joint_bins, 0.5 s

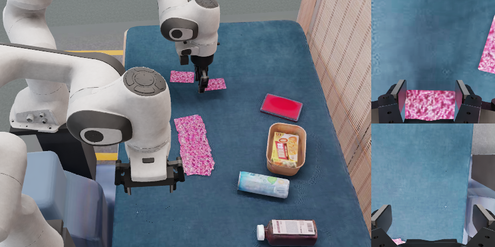R joints -1 -40 1 -154 -1 112 45, 325 -258 304, -3 -3 -100, -100 0 3, 85. L joints 24 18 -17 -136 8 150 130, 496 295 62, -4 -3 -100, -8 100 -2, 52. Camera 363 -760 1142, 5 63 -77, 100 -8 0

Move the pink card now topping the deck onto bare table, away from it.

128 128 128 128 128 128 128 255 127 139 132 135 132 132 128 147
